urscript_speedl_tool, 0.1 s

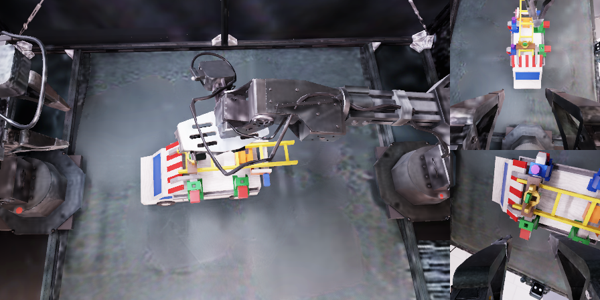R -29 565 197, -36 93 8, 90 32 30, 38. L -238 447 199, 59 80 7, 10 1 -100, 53. Camera 822, 1 94 34, 100 -1 0

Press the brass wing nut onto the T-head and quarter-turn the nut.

speedl(in_tool([0.028, 0.008, 0.034, 0.06, -0.08, 0.23]), a=5) # right
rq_move(114) # right
speedl(in_tool([0.000, 0.000, 0.000, 0.00, 0.00, 0.00]), a=5) # left
rq_move(59) # left
